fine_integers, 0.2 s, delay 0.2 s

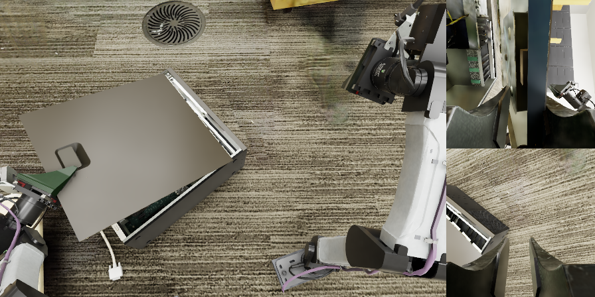R 310 -371 470, 67 -20 -71, -52 -81 -26, 25. L 379 273 315, 74 -67 -8, 5 -7 100, 29. Camera 60 1 966, 37 -13 -92, -32 -95 0
31001,-37135,46982,-27143,9472,-11744,2465,37905,27255,31455,15566,6676,6422,2882

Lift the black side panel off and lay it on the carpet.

24338,-39793,48601,-28389,11175,-12010,2356,37916,27262,31274,15551,6685,6346,0
